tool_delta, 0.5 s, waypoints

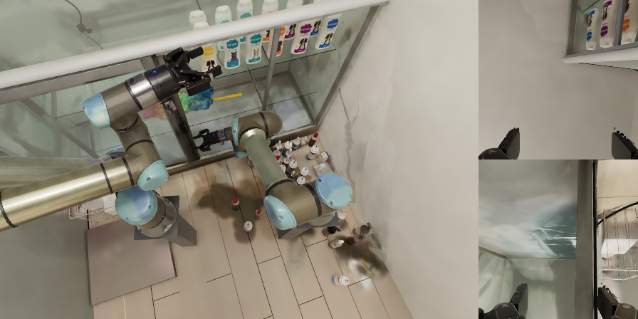R -270 1343 722, -93 36 -9, 11 5 -99, 69. L -71 473 502, 83 0 56, -56 9 83, 87. Camera 1642, 0 91 41, 100 0 0

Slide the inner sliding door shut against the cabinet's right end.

R498498511497492504499 L500500500500500500501
